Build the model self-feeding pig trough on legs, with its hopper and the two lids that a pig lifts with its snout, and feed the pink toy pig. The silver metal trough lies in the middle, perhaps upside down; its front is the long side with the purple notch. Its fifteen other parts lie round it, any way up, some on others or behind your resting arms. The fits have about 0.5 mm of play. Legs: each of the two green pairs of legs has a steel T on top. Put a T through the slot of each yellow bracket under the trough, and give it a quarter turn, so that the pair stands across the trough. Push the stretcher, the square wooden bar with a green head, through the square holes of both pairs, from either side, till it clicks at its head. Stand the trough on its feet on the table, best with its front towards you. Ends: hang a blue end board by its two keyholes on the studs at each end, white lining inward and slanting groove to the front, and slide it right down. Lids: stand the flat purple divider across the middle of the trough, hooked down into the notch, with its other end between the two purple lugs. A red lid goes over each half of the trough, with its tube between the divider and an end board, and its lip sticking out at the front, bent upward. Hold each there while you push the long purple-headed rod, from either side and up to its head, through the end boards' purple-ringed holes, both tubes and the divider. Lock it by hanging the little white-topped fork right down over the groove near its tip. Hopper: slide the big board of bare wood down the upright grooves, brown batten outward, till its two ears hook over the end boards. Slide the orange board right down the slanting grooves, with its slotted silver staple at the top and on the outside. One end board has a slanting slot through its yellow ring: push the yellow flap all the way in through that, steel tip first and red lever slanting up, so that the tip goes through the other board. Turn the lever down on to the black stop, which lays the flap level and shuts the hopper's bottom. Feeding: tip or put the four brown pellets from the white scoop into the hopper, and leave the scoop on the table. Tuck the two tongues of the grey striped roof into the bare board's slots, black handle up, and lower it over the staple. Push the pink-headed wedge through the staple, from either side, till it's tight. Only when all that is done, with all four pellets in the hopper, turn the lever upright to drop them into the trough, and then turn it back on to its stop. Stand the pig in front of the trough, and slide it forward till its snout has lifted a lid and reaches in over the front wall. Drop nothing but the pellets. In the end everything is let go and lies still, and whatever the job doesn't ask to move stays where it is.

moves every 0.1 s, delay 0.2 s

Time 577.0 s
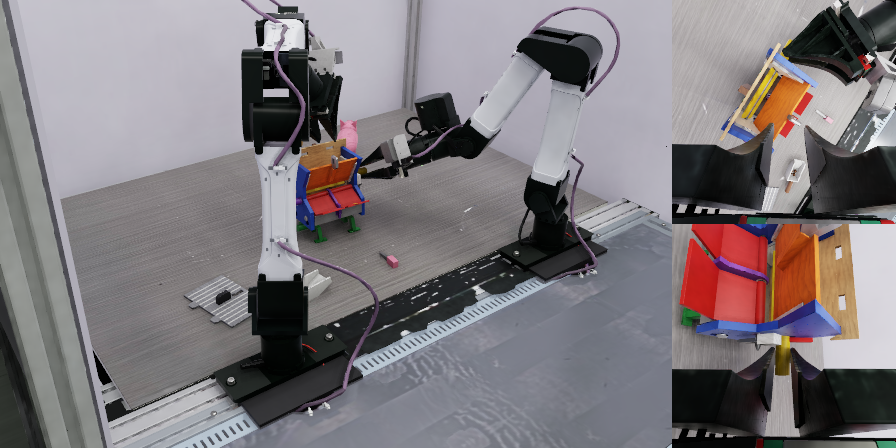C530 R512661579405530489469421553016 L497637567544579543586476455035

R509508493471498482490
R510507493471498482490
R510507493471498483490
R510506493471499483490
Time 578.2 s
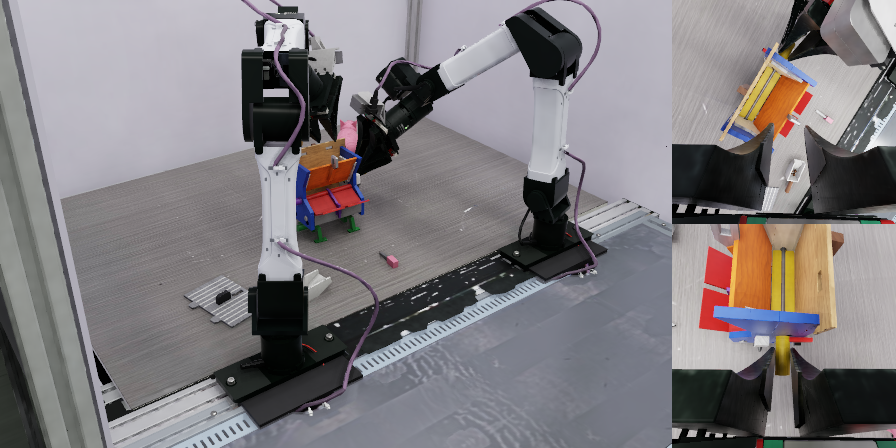C530 R510660581422548461449487585016 L497637567544579543586476455035

R507500498493501496490
R508500499495501497490
R507500500495501498490
R507500500496501498490
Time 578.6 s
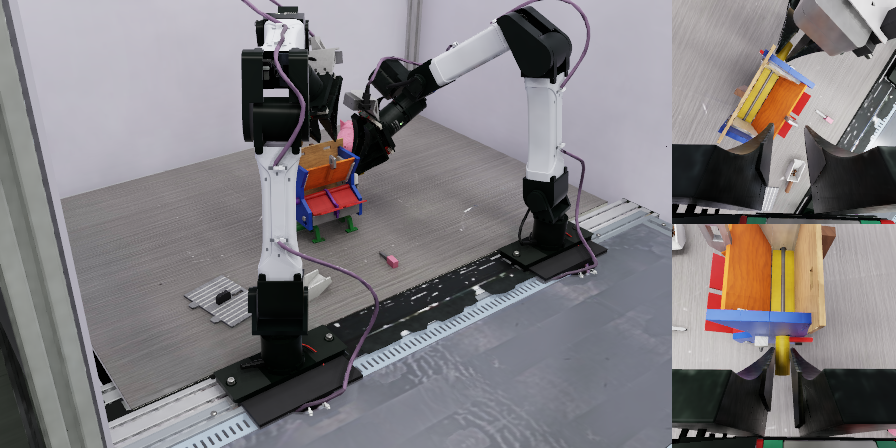C530 R509660581423549458449493586016 L497637567544579543586476455035

R506500499496500498490
R505500500497500498490
R504500499
R503501499
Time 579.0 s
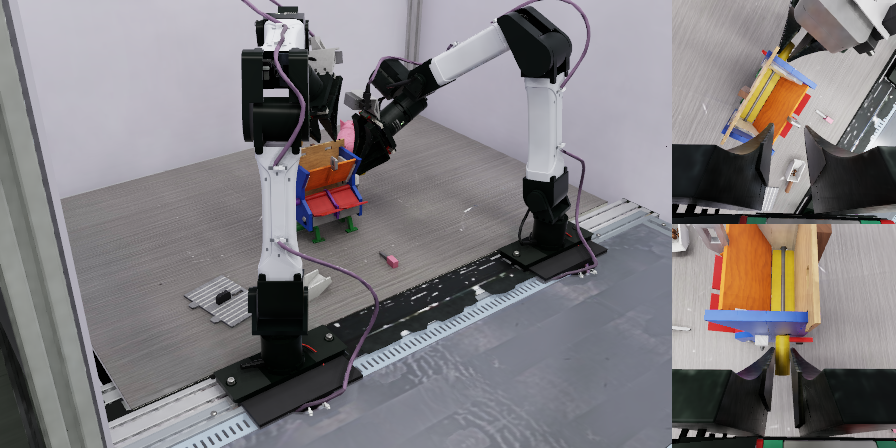C530 R510660581424549458449496586016 L497637567544579543586476455035

R502500499
hold
hold
hold
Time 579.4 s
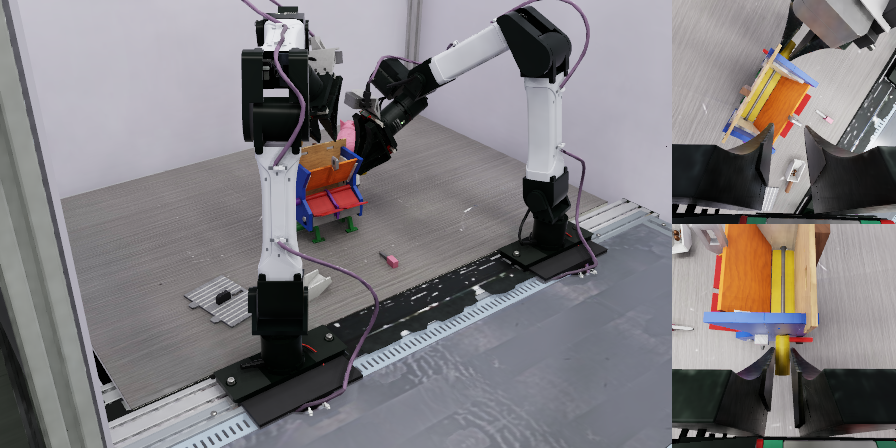C530 R511660581424549457449497586016 L497637567544579543586476455035

R501500499500500501532 L501496499501500500500
R501500499500500501532 L502493498
R502495499501499501529 L501493498
R501489500503497503500 L501494498
R507486501503497503500 L501495499
R512482504502497503500 L501496499
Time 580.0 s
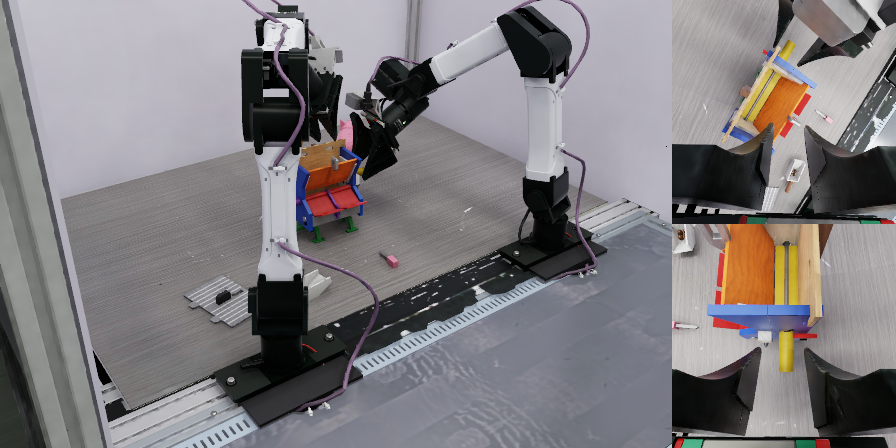C530 R512661580426550456449500586046 L497636566544578544586476455035

R516474512504499504500 L501496499
R518466517505499505500 L501496499
R519460499511499508500 L501496499
R519458478516499510500 L501496499
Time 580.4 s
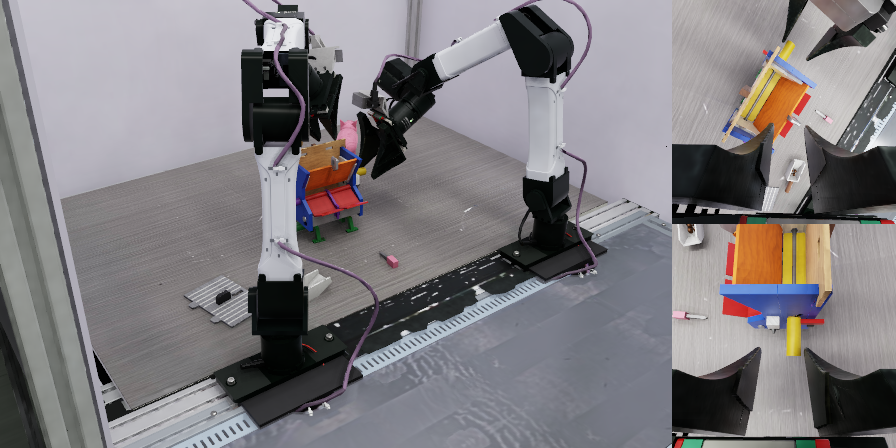C530 R518659583427551455449502586046 L497636566544578544586476455035

R516459455518498510505 L501496500
R510463446519497509505 L501496500
R496474449517498507506 L501497501
R487486453513500504500 L501498501
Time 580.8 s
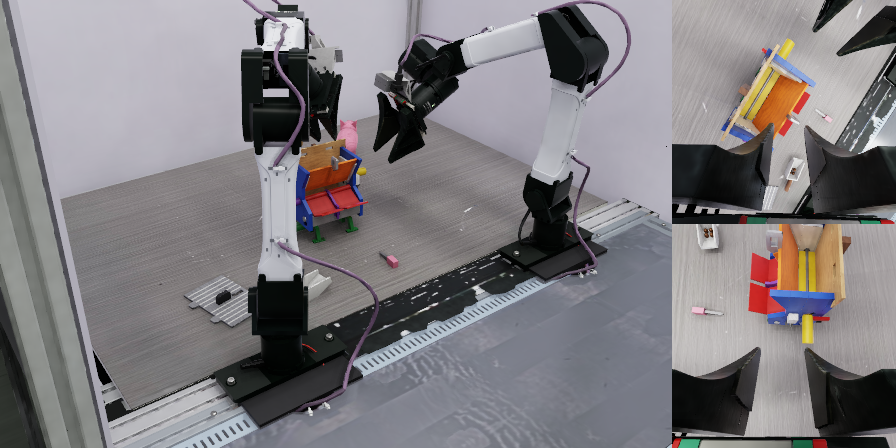C530 R525645572423549459447486583051 L497636566544578543586476455035

R478495454509502501500
R471497454506503500500
R459494451504503501505
R449491447502504502505
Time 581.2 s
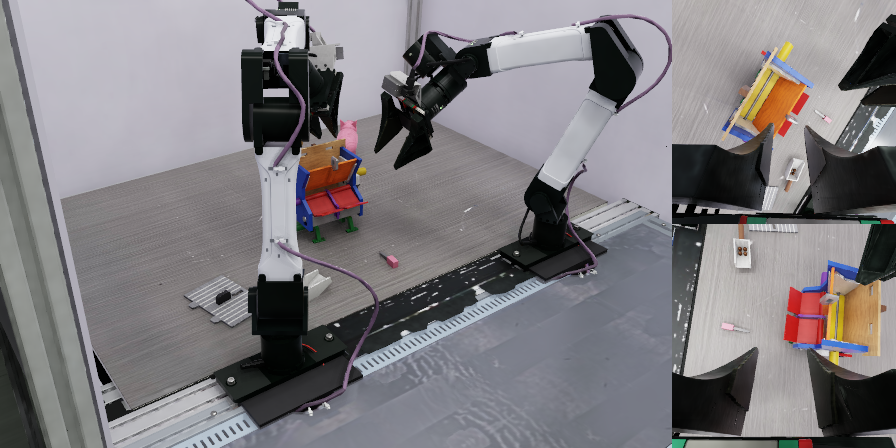C530 R523642551427552456439480576053 L497635566544578544586477455035

R444499444501504499506
R440503442500504499500
R442511447500505498500
R446519451500505497500
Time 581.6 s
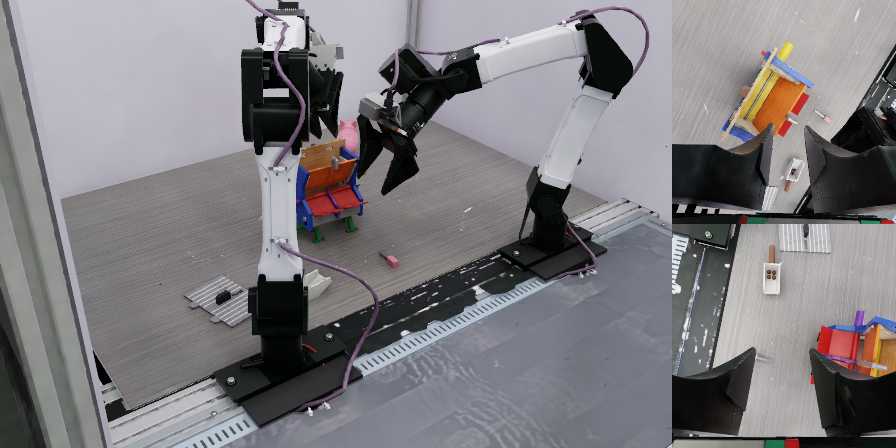C530 R513646530437559450431487571060 L497635566544578544586477455035

R449525460500505497500
R452528466501504497500
R455528476501504499500
R457526482502504501500
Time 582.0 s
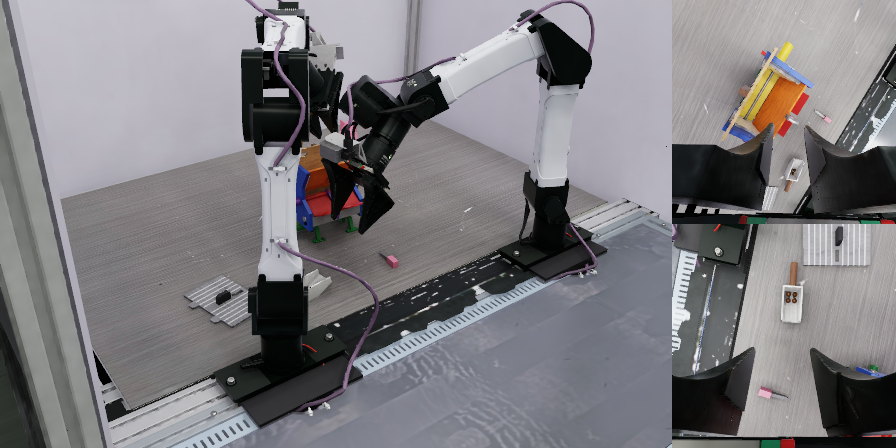C530 R503659515448568448428498570060 L497635566544578544586477455035

R463522488502505502500
R468519492502505503500
R473506494501505506500
R476496495501504508500
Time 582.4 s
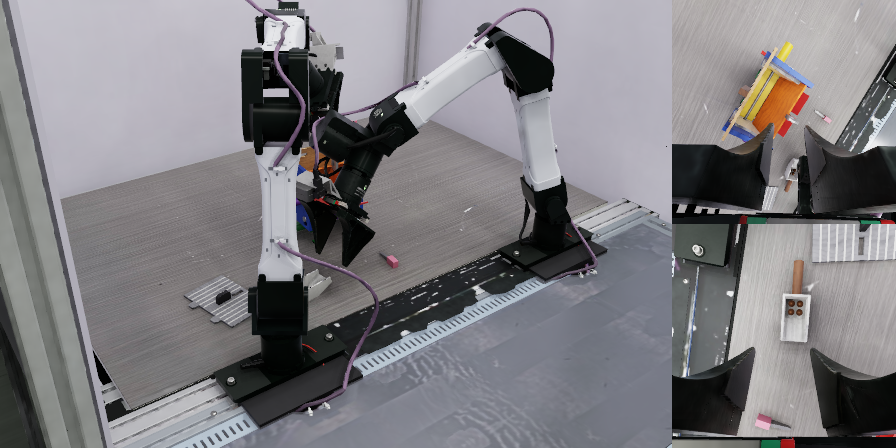C530 R497672511455573449429505570060 L497635566544578544586477455035

R477488495501503510500
R477486495501503511500
R478487495501503510500
R479488496501503510500
